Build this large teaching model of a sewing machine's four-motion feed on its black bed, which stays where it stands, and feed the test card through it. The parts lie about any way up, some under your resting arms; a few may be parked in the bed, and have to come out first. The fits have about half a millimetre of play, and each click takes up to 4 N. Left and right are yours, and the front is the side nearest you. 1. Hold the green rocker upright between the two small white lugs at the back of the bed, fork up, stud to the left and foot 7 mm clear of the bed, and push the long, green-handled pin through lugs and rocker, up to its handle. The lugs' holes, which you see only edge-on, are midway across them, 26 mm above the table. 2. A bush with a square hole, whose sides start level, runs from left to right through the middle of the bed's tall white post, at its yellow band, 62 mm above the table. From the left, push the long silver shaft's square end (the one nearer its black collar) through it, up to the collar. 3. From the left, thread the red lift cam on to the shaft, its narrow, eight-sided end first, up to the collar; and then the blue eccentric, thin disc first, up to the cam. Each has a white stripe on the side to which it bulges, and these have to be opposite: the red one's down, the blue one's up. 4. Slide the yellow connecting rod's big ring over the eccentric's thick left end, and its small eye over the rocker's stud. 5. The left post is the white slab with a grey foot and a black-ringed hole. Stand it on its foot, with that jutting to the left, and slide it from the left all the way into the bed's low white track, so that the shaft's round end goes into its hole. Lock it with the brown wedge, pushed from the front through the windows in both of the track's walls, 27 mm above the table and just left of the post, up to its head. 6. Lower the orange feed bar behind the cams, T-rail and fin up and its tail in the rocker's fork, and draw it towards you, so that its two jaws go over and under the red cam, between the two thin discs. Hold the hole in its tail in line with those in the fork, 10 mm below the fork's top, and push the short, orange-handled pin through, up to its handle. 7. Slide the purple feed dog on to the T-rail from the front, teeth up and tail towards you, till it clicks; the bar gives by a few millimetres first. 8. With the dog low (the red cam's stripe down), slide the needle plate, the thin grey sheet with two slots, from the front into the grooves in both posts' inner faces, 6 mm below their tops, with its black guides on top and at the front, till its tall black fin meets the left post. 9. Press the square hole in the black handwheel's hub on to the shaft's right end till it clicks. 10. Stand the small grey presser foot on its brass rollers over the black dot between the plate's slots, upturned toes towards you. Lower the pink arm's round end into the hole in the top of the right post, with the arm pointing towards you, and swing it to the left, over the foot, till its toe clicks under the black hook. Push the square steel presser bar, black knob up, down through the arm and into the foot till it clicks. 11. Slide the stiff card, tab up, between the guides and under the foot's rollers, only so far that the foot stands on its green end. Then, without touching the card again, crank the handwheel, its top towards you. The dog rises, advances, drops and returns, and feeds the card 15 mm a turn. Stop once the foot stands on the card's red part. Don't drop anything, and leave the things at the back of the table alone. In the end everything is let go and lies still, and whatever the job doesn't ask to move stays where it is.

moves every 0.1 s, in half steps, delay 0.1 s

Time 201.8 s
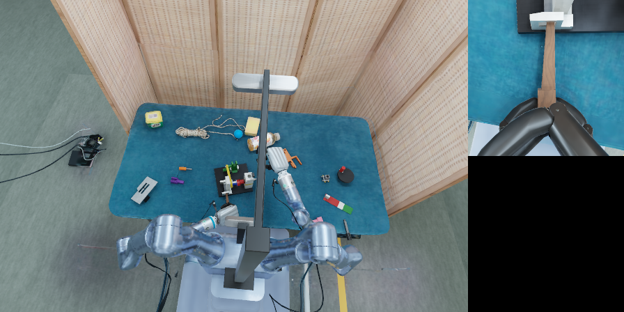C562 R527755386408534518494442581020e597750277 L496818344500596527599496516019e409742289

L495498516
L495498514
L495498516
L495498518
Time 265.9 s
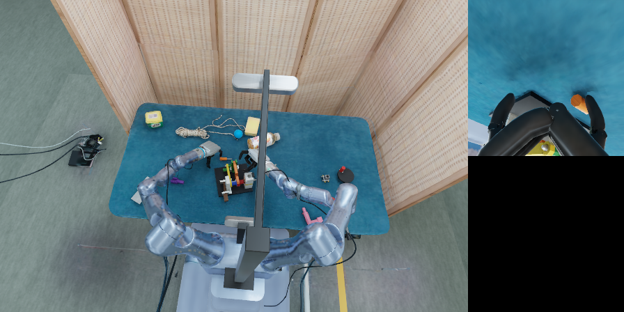C562 R512789393410540482481501598055e600727324 L477817412533584458560516579086e423731337

L508464501
L498444502
L498436502
L496460504
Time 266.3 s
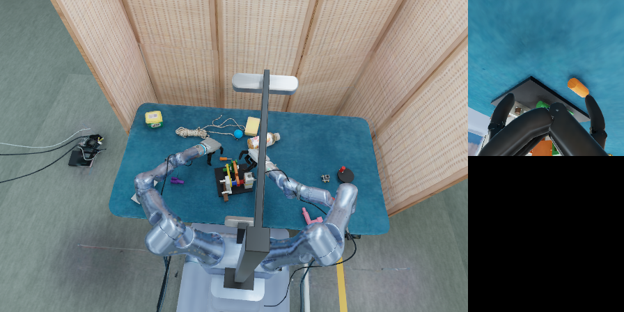C562 R512789393410540482481501598055e600727324 L478810412534583457559516579086e421724340

L496486504
hold
hold
hold
L519480509496498500460
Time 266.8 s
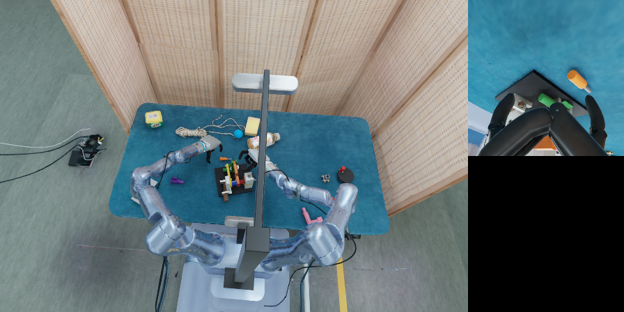C562 R512789393410540482481501598055e600727324 L478806412533584458560516579086e420717343

L536462519492496503460
L551436536492494507467
L557426542489492509485
L562414551489492511495
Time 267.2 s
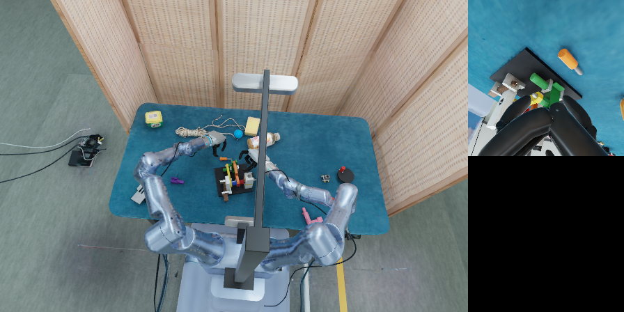C562 R512789393410540482481501598055e600727324 L486798416534581453555523580035e430704351

L568414547487492509500
L565428541490486507500
L561444534494480504500
L529490512508476501500
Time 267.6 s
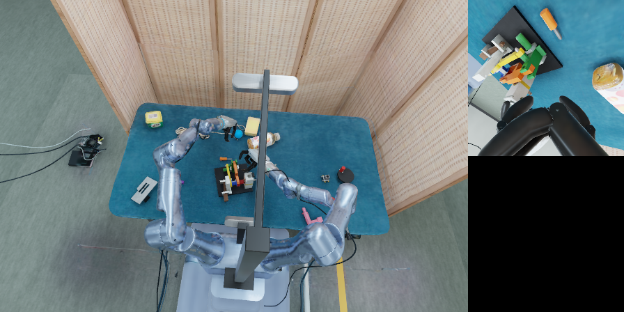C562 R512789393410540482481501598055e600727324 L499781426536579450545532583032e452691356

L504524498522472496500
L472570474526478498500
L473540492524486498500
L459552485528480498500
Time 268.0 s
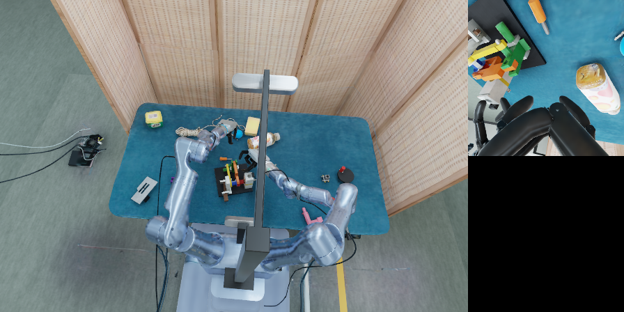C562 R512789393410540482481501598055e600727324 L499789424547583469528520594032e474689351

L459568483537472489500
L447598460535472491500
L453584467531476492500
L462572471527478492500
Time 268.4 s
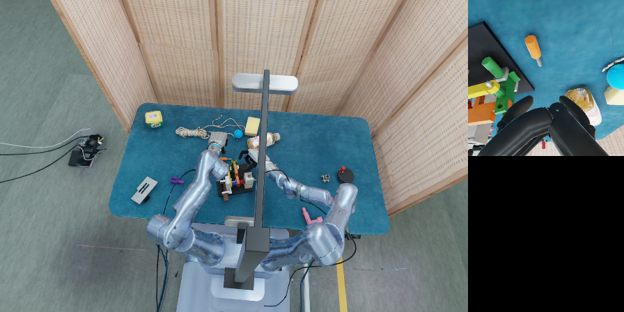C562 R512789393410540482481501598055e600727324 L491802420555583497512496599032e485705346

L472556478521482492500
L478546480517486493500
L485530487514490493500e465548495
L491524489508492495500e464532503
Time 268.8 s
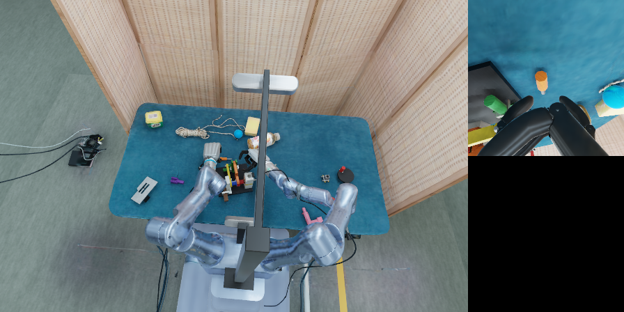C562 R512789393410540482481501598055e600727324 L484813416558580517499480598032e482723342

L500508496504496496500
L504502500
L504500500
L504500498
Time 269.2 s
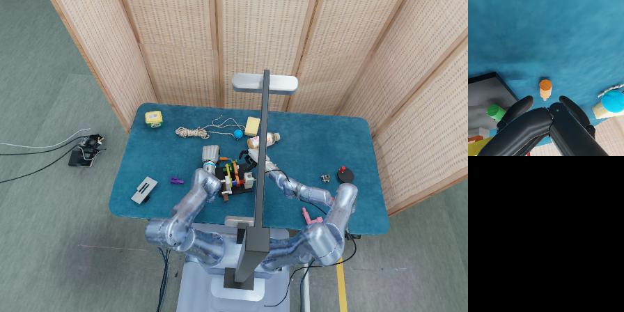C562 R512789393410540482481501598055e600727324 L483814416559578520497478597032e479726342

L504500498
L504500500
hold
hold
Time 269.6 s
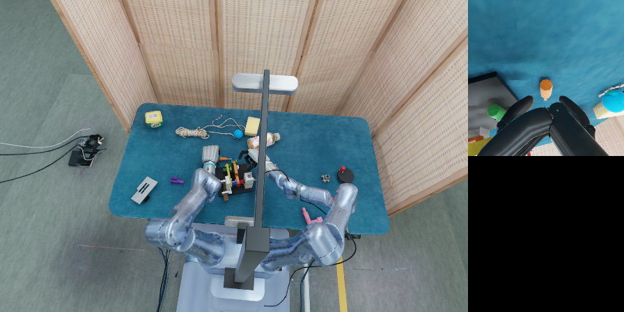C562 R512789393410540482481501598056e600727324 L483814415559578520497478597032e479726342

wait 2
L504506502
L508510501
L504510500
L502510500e480506505
L502512502e475508508
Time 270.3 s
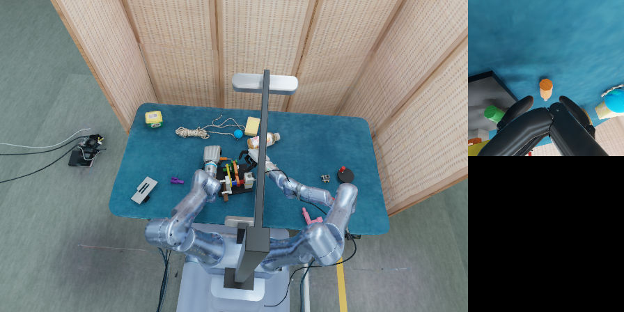C562 R512789393410540482481501598056e600727324 L485816416559578519498478598032e478728341

L506508504
L506506506
L506512502
L504512500
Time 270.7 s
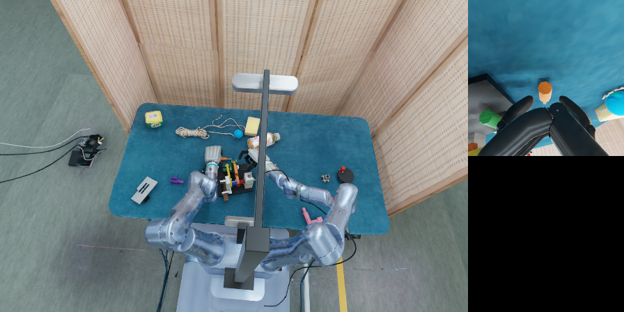C562 R512789393410540482481501598056e600727324 L487818417559578519498478597032e474730342

L504514500e480512500
L504514502e478514500
L504508504
L504508502
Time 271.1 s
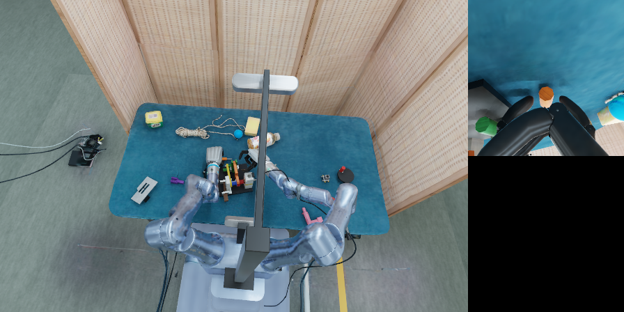C562 R512789393410540482481501598056e600727324 L488820417559578520497478597032e472732341

L504510498
L504508498
L500506500
L498504498500500502469e486504503
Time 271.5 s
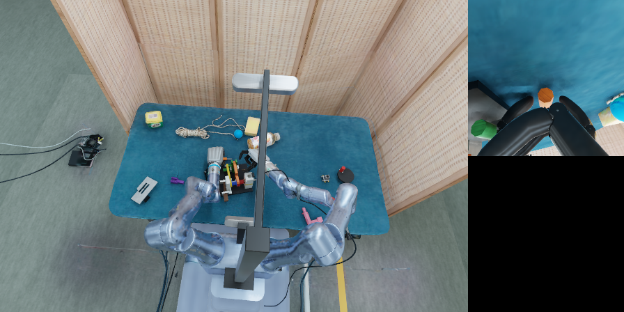C562 R512789393410540482481501598056e600727324 L489821417559578520497478597032e472734340

L498502498500500502469e486502505
L498498502500500498488
L496500502500500500488
L496500500500498502488
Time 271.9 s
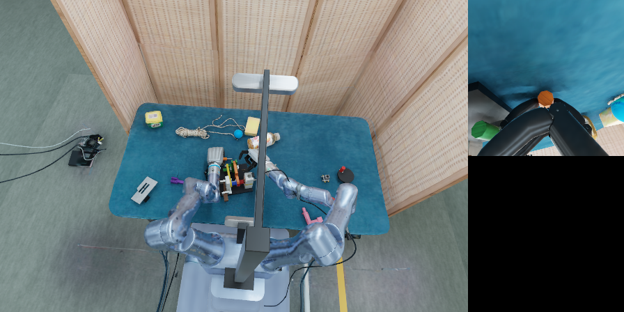C562 R512789393410540482481501598056e600727324 L489821417559578519498478597016e470734340

hold
hold
hold
hold
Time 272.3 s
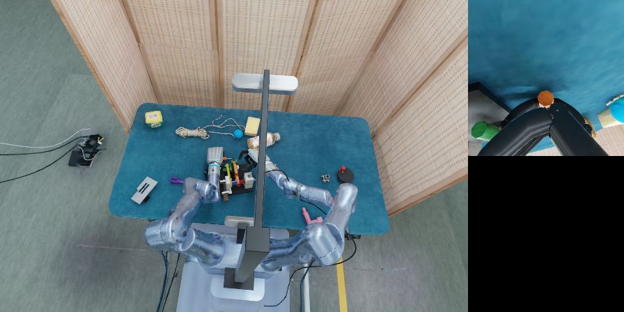C562 R512789393410540482481501598056e600727324 L489821417559578520497478597016e470734340

hold
hold
L500476500
L500450498
L496436494496498496490
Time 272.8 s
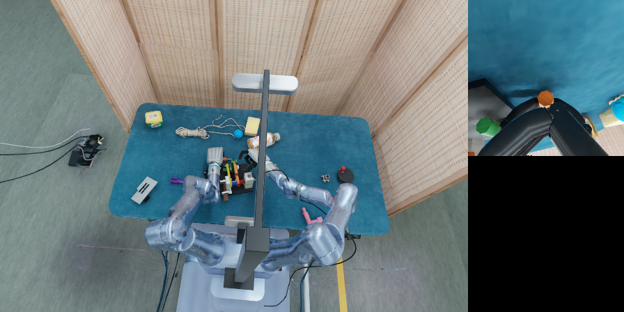C562 R512789393410540482481501598056e600727324 L489819416559579519497479598016e470730343

L489438483491496493490e488418547
L483450461485492489490e477424540
L484458445483488483490
L490470445485486483490
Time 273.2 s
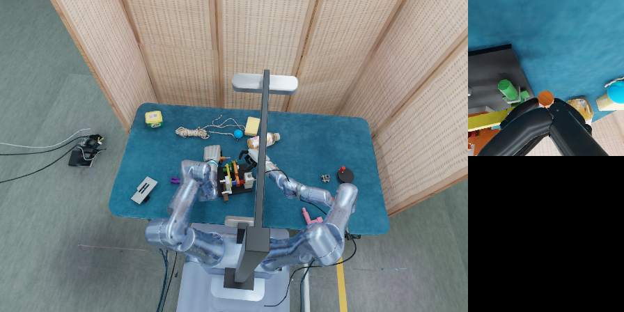C562 R512789393410540482481501598056e600727324 L486808410563576515492487599016e469715351

L496476452487486485490
L499484466491488489490
L500490478495490492490
L501496490498494496490
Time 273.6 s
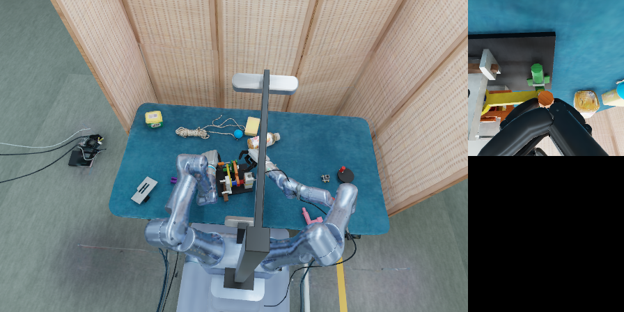C562 R512789393410540482481501598056e600727324 L486804401569571514483497598016e467708353

hold
hold
hold
hold
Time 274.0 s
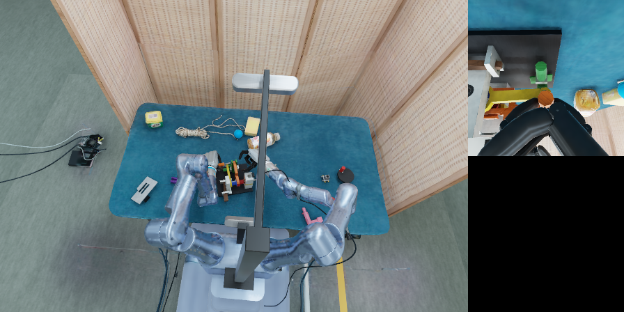C562 R512789393410540482481501598056e600727324 L486804400570570515482498598016e467708353

hold
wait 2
L502500502
L504500502500504500490
L506500504
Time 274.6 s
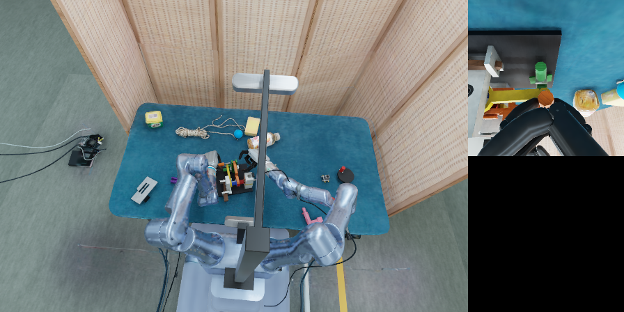C562 R512789393410540482481501598056e600727324 L486804400570570515481498598016e467708353

L506500502
L508500501
L508500501
L508500499
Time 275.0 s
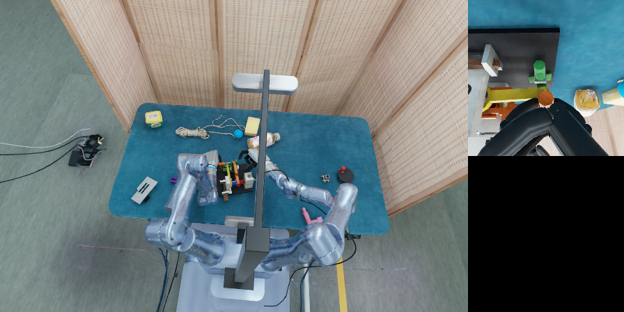C562 R512789393410540482481501598056e600727324 L487804400570570514482498598016e468708353

L506502498
L504502500
L504502500
L504502500
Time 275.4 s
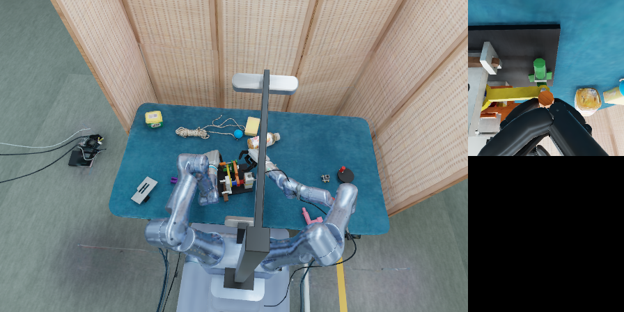C562 R512789393410540482481501598056e600727324 L488804401570570514483498598016e468708353

L506502500
L504502500
L504502500
L504502500
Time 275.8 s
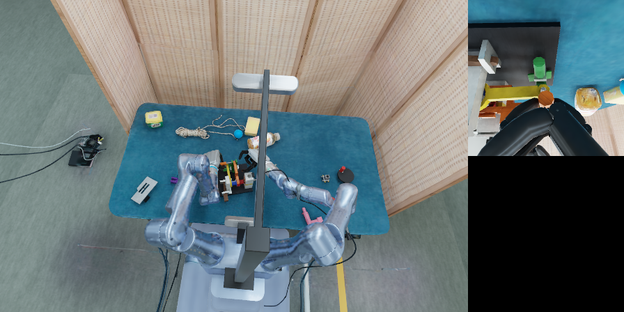C562 R512789393410540482481501598056e600727324 L489804401570570514483498598016e468708353

L506502500
L506500500
L506500500
hold
